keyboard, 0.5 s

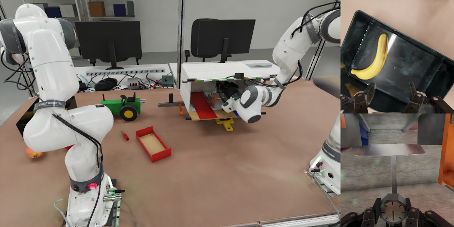R 312 471 1125, -29 -18 94, -96 1 -29, 43. L -728 534 1053, -1 100 1, 62 1 -78, 59. Camera 723, 0 53 85, 100 -1 0

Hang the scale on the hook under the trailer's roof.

R> x40
